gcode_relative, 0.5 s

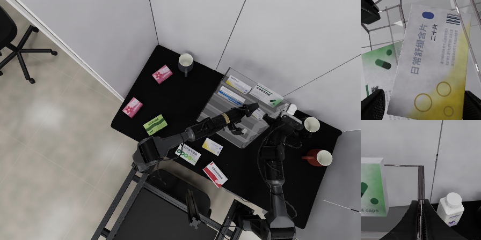R 477 -159 313, 90 -8 -42, -9 -100 0, 2. L 454 -35 271, 80 -58 -17, -3 25 -97, 69. Camera 136 145 1065, 15 8 -98, 47 -88 0

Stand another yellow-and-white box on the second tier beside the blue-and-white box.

T1 G91 G1 X0.0 Y0.0 Z0.0 A0.0 B0.0 C0.0 S0.0
T2 G91 G1 X-29.0 Y21.6 Z7.1 A0.0 B0.0 C0.0 S69.2
